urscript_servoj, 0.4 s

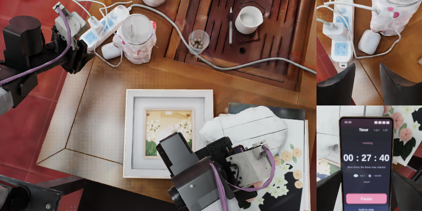R joints 45 86 72 -86 37 99, 208 -195 160, 33 -52 -79, -79 -61 7, 78. L joints -4 94 57 -1 23 16, 431 213 123, 71 -43 -56, -52 -85 1, 38. Camera 198 -49 833, 19 5 -98, 26 -97 0
servoj([0.7867, 1.5060, 1.2591, -1.4947, 0.6466, 1.7270]) # right
rq_move(27) # right
servoj([-0.0700, 1.6385, 1.0003, -0.0151, 0.3967, 0.2769]) # left
rq_move(143) # left

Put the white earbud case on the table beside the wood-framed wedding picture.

servoj([0.6123, 1.3026, 1.1355, -1.4726, 0.6922, 1.6528]) # right
rq_move(149) # right
servoj([-0.0999, 1.7227, 1.0208, 0.0313, 0.3564, 0.2546]) # left
rq_move(145) # left
